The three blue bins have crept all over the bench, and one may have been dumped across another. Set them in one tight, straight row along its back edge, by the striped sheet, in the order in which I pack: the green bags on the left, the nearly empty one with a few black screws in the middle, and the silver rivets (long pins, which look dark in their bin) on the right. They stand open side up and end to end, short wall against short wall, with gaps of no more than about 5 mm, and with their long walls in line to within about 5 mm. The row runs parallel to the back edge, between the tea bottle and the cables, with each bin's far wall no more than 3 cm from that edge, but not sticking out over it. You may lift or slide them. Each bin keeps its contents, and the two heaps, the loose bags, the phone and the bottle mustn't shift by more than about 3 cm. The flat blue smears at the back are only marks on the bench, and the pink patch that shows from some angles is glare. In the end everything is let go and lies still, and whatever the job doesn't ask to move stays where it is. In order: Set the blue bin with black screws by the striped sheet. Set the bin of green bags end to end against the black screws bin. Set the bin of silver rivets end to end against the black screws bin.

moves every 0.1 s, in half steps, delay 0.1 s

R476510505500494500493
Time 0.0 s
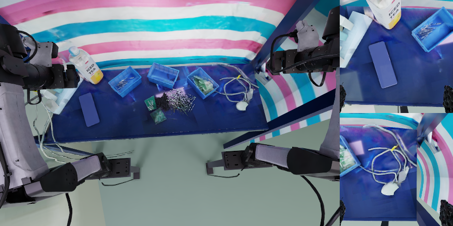C572 R594623335499588547600497509094 L416625320496590544600500510094

R451522511502486501493
R430530517502480501490
R424526519506480500493
R429514521512484501500
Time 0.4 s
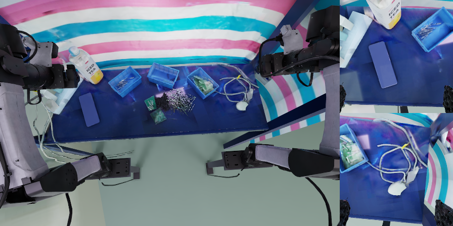C572 R585629336494590543598498518083 L416625320496590544600500510094

R431514522512484501493
R431512523512486501493
R428512525514484502500
R426516526512484501492
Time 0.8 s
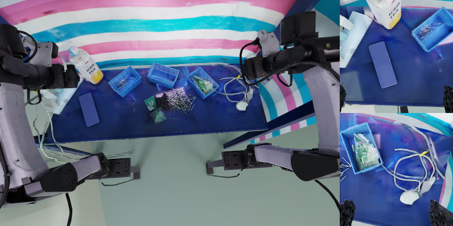C572 R573634338487590543595499531075 L416625320496590544600500510094

R425522528510484501493
R425522530510484501500
R424530532508482502493
R423532534508482502493
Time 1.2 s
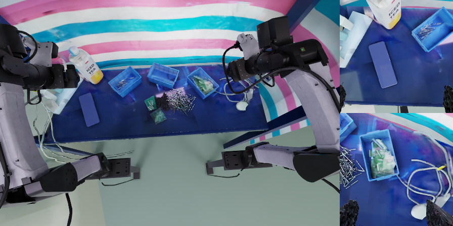C572 R558639340481588543590498544065 L416625320496590544600500510094

R421530533508482502500
R418530532508482502493
R416530532507480504493
R416530532505480504500
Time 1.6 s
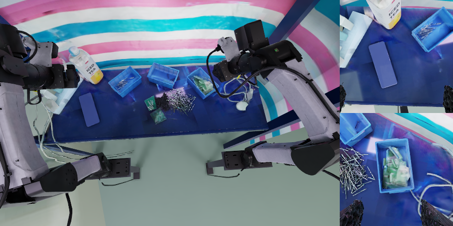C572 R547644343476588542585498553057 L416625320496590544600500510094

R416532532505480504492
R412530529507478504493
R411524528509476505500
R408522529508474507493
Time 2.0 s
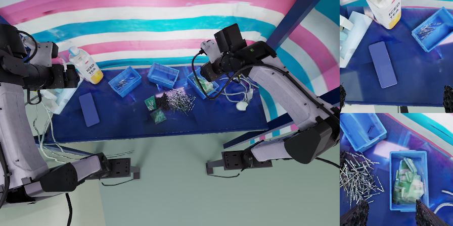C572 R535651346472588539579498561048 L416625320496590544600500510094

R406522529507474506493
R402518530508472509500
R395508532509470511493
R393502531511470512493
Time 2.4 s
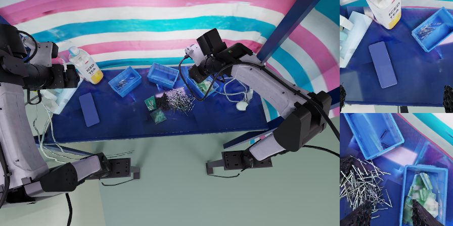C572 R522660349468588534570498571039 L416625320496590544600500510094

R393504531509470511500
R394508527509470511492
R395510525507468510493
R397512524507468510500
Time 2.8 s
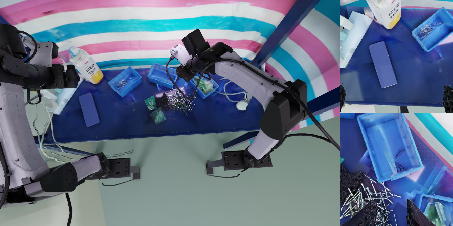C572 R511665352464587532562497578030 L416625320496590544600500510094

R397514524505468512500
R398518520505468512500
R405518518505470512500
R424510511505476510500
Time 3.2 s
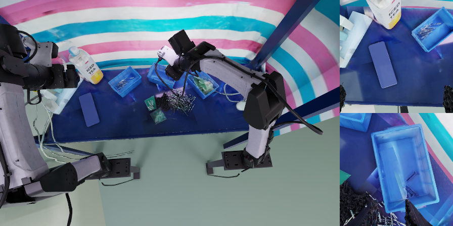C572 R498670356458587527552498585029 L416625320496590544600500510094

R440512507504478509500
R450512506504480509500
R454516507504480509500
R459518505504482509500
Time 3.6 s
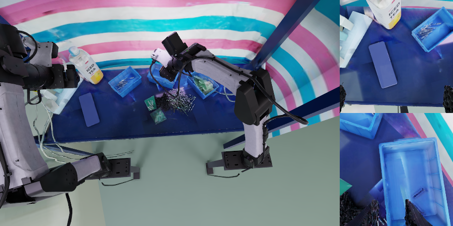C572 R492675357456586524545498589029 L416625320496590544600500510094

R461512505504484509500
R462506503504484509500
R464506502504486507500
R464508502502486507500
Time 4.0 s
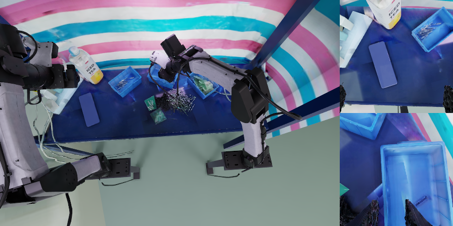C572 R490679358454586523541498591029 L416625320496590544600500510094

R464508502502486507500
R464504502502486509500
R468498501502488509500
R470492502502490509500
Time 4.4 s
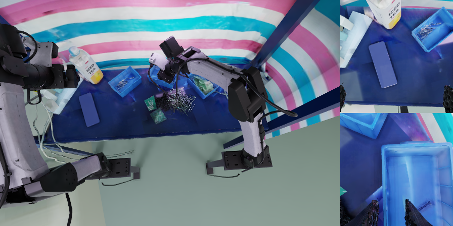C572 R489682358453586521538498592029 L416625320496590544600500510094

R472488502502492509500
R472490502502492507500
R473490500502492507500
R479494500502494507500
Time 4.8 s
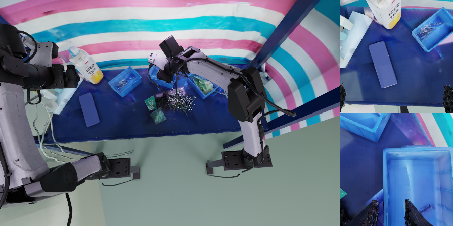C572 R488681358452585521537498593029 L416625320496590544600500510094

R487498496
R494500498
R498502499
hold
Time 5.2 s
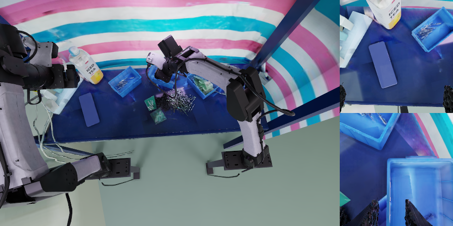C572 R485680358449584520535498594029 L416625320496590544600500510094

R502504499
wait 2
R504532495
R505562489
R508564488
R507566490
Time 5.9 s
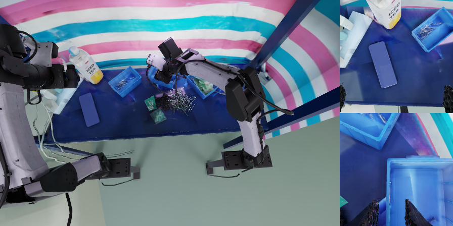C572 R485684357449583520534498594029 L416625320496590544600500510094

R502556501
R501540502
R502530499
R505516497
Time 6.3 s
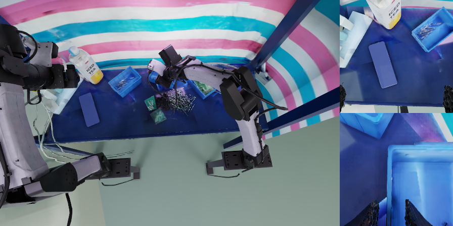C572 R485691357449583520534498594029 L416625320496590544600500510094

R506510495
R508512494497500497493
R509512492497500497493
R508510494497500497488
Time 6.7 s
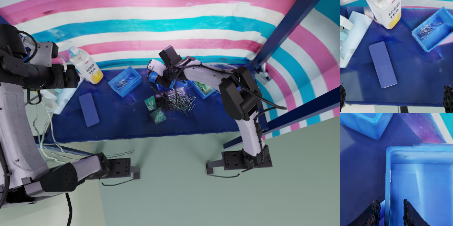C572 R485692358448583521534498594024 L416625320496590544600500510094

R508508494497500497492
R505504497499500498482
R505504497499500498485
R505502497
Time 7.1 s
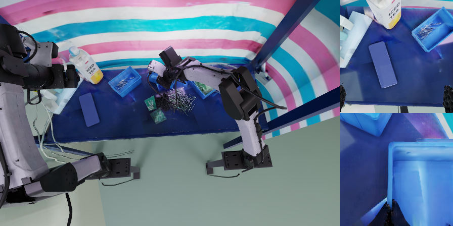C572 R485693357449583520534498594002 L416625320496590544600500510094

R505502497
R505482497
R505462497
R505434497
R502402499
R502370501
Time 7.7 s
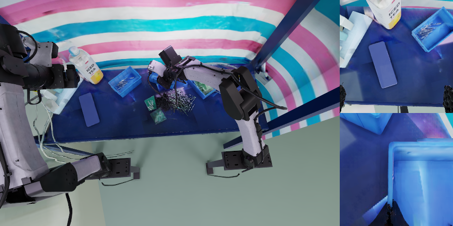C572 R486692356450585518534500594002 L416625320496590544600500510094

R498342506505500504499
R498360506507500506499
R501390502508502507499
R507422498507502504499
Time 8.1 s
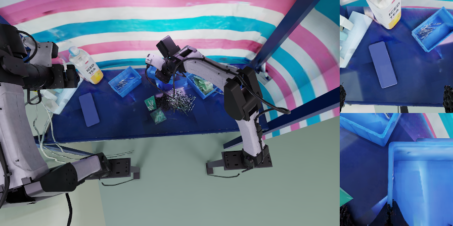C572 R485681357451586517534501594002 L416625320496590544600500510094

R504436499507502504499
R501436502507502504499
R501436504508502507499
R498436508510502507499
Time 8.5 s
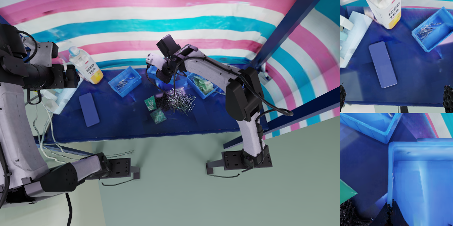C572 R486679356452586516534502594002 L416625320496590544600500510094

R495446509510502507499
R495466509507502504499
R500494506
R503512503
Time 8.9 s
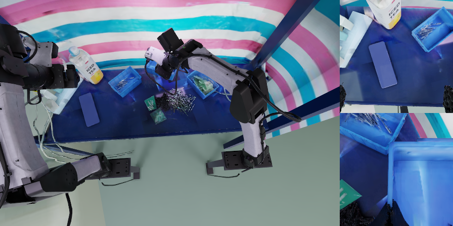C572 R485670357448583520534498594002 L416625320496590544600500510094

R504516501
R502516501
R502514501
R500514500
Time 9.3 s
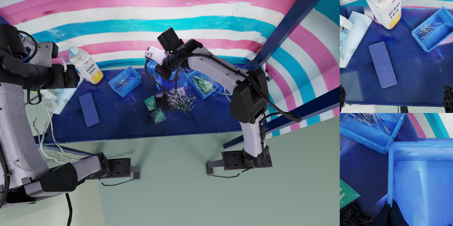C572 R486670357449584521535498594002 L416625320496590544600500510094

R500514500
R500514500
R500514500
R500512500
R513520500498484499499
R527528502497466497499
R536538498497452497499
R542546498494444498499
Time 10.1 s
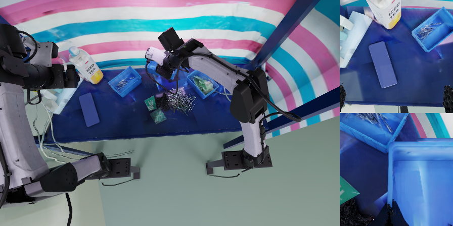C572 R487671357449584518528496596002 L416625320496590544600500510094

R537544496494440500499
R526538489495436503499
R519542485496450505499
R518548480494464505499
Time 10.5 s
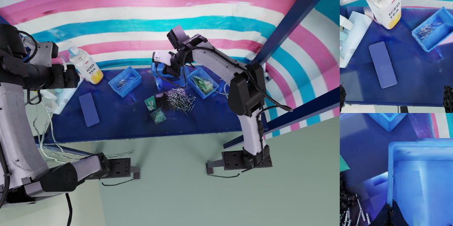C572 R494678359449586505505497600002 L416625320496590544600500510094

R516548480492478506499
R514554481492486506499
R508554486492490506499
R502544494496492507499
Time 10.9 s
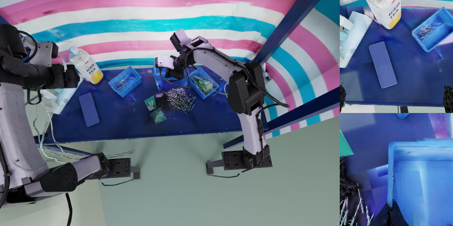C572 R497684357449586499496498600002 L416625320496590544600500510094

R496530501497494510499
R496532499497494510499
R499536498496494507499
R499538496494494507499
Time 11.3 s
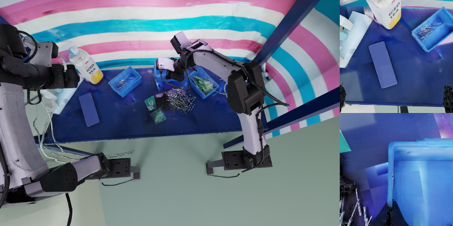C572 R497687357449586500495497600002 L416625320496590544600500510094

R499538498494496507499
R499534496494496507499
R499528496494496507499
R499522496494496507499
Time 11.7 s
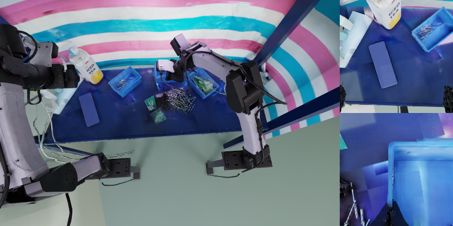C572 R497690357449586499494497600002 L416625320496590544600500510094

R499520496494496507499
R500518494494496507499
R500520494494496507499
R502518494494496507499
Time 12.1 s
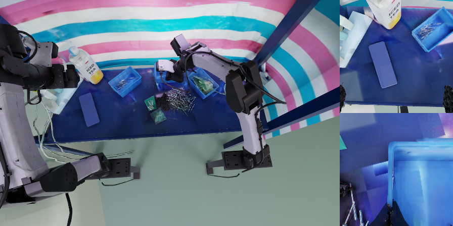C572 R497691357448585498494498600002 L416625320496590544600500510094

R501512496496496505499
hold
R499498498
R499498498
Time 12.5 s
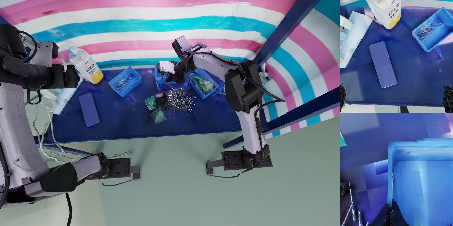C572 R497692357446584496493500600002 L416625320496590544600500510094

hold
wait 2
R500498500501500498532 L512514510502506501492
R500498500501500498532 L522526517506512500492
R501470496501500498520 L533542529510520501487
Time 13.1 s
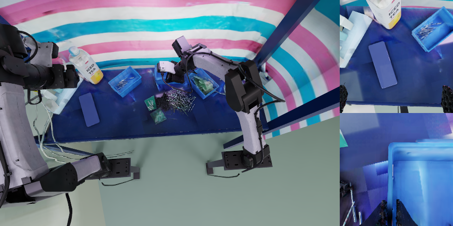C572 R497692357446584496492500600032 L416627320497590543600499509087

R504442495 L545542538518528501491
R506414493500508500500 L551536548525532501487
R508386494503514505500 L553532555527534500491
R510384495503516505500 L544520550526528497495
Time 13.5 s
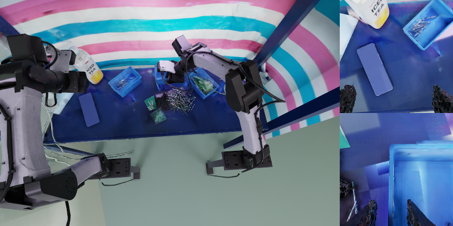C572 R497690357446584496493501600032 L422637323501590544600500498072

R519380493504528509500 L547522551526530495491
R532392489501540511500 L553526553528532496491
R533422487498536508500 L548516543524528495500
R540434499504540509500 L551518548526530495491
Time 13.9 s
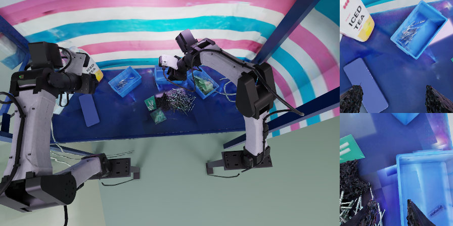C572 R500676353443582501504502600032 L428647329509587549599499484061

R547444510507544512500 L553520553529532494491
R543456509508538509500 L548518543523528494500
R547452518513542512500 L552522544523532492492
R548454522517544513500 L555524554525534493492
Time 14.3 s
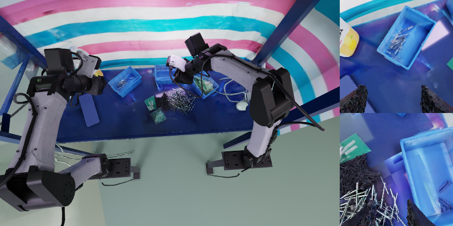C572 R506675350441581507518505598032 L433651333515583554597499474051

R543462517516538511500 L550528544519530493495
R547460524518542511500 L555536545517532490491
R551462525521548514500 L558538550522534490491
R548466522518542511500 L550530542517530490500
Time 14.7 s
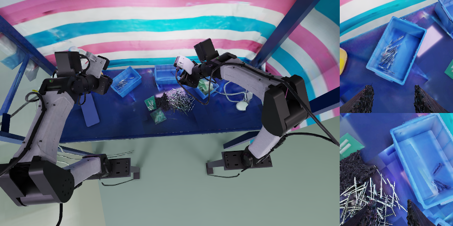C572 R513675348440578517533504594032 L438658338523579556593499462039

R551464525519546512500 L556536543517532490491
R554462530523550513500 L559534548522534490492
R547468524519542512500 L551530538518530489500
R548470529521544512500 L549538533516530488500
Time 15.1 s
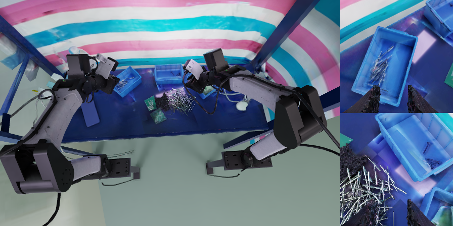C572 R521677346442576529549504587032 L444666343533576556587499451029

R542472535523544513500 L544532534518530489500
R544480527522544511500 L545536532518530489500
R532470532522536509500 L539524522515526492500
R522466538522532509500 L533518516515524492500
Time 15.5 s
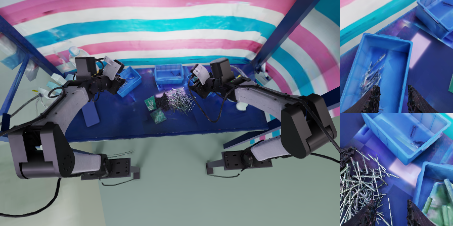C572 R527680345445574539561503579032 L448673347541573555582498443029

R516468538522530509500 L530514513513522491500
R516474532521530508500 L527522508511522491500
R514476529521528508500 L524526505507518490500
R512470531521526508500 L520520502507518492500
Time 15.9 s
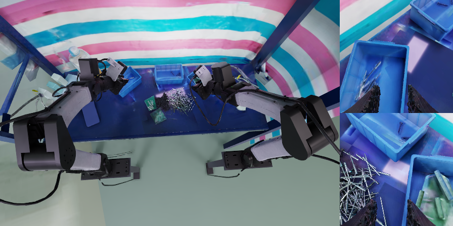C572 R530683346449572547569502572032 L451677349546569555577499436029

R508468529521522508500 L520516504507516492500
R507468527519522508500 L518516503507516492500
R505470524519520508500 L516520501507514492500
R503470524517518505500 L515518500505514491500
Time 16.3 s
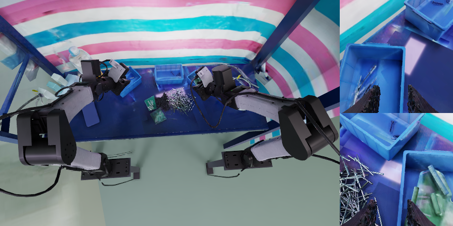C572 R531684347450570551573502568032 L452679349550568554574500432029

R503468524517516505500 L511510499504510493500
R502466523515514504500 L510502501504508493500
R503468520513512504500 L508500500504506493500
R503468520513512504500 L507502498502506494500
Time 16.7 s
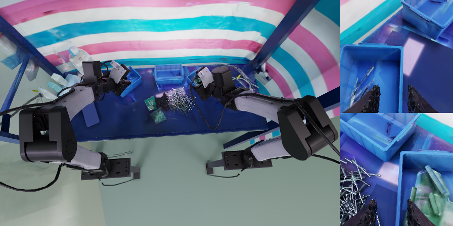C572 R531684347451569554575502566032 L453680350551567554573500431029

R503468520513512504500 L507502496502506494500
R502470515512510503500 L506504495500506494500
R503476511510506503500 L505504497
R502484507506504502500 L502504499
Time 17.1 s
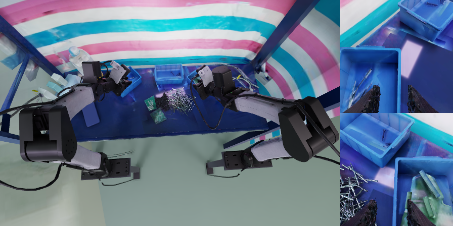C572 R532682349452566558577500564032 L453680350554565553571499430029

R501496502
hold
hold
hold
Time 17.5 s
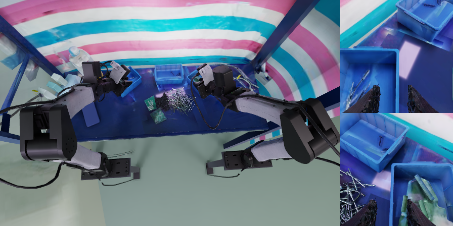C572 R532680350453565560578499562032 L454680349555565553570498429029

hold
R498526499 L500526500
R498552499 L500552500
R498570499 L500568500
R498582501 L499564504
R496552505500500500493 L499528512508498502500
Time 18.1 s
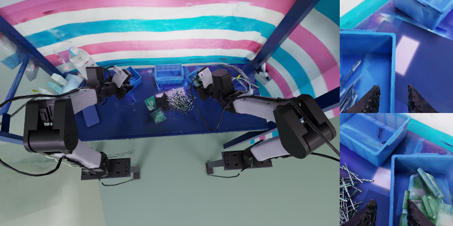C572 R532687349453565560578499562032 L454690348555566550570495429029

R493522508504500501493 L497502516510498503500
R493504508505500504492 L498490514508498502493
R496508505502500501495 L497494510505498504493
R499514502498500499490 L498496508503498503488
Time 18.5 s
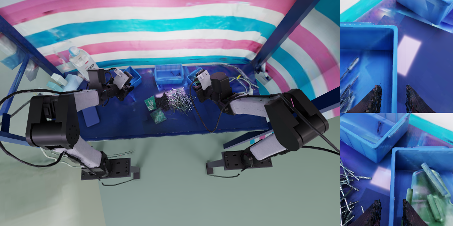C572 R532690350453563561578498562023 L454692349555565552570497429024

R502516501496500499492 L498498506501498502492
R502516501496500499482 L499498504501498502482
R502514499496500499485 L497500503501498502485
R500506500 L497500503
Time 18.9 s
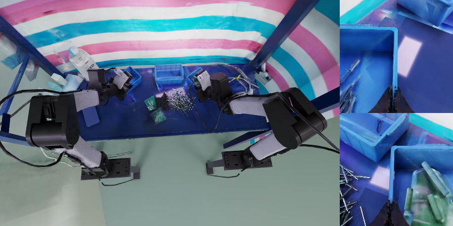C572 R532691350453564561578498562002 L454692349555565552570498429003

R502506499 L497498503
R502484499 L499476502
R502466499 L499452502
R501436498 L498418501
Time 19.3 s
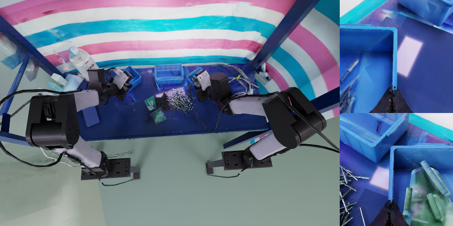C572 R532691350453564561578498562002 L454692349554565553571498429002

R501406498 L497382503
R499396504 L500396506
R498404508 L502432501
R499430504 L503476488492500498499
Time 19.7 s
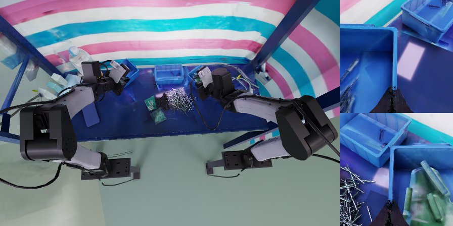C572 R532682349453565560578499562002 L453679351553564556571502430002

R500448500 L501492488490500497499
R499448502 L502486494
R498436506508500502499 L502482499
R497430510510500503499 L501480502
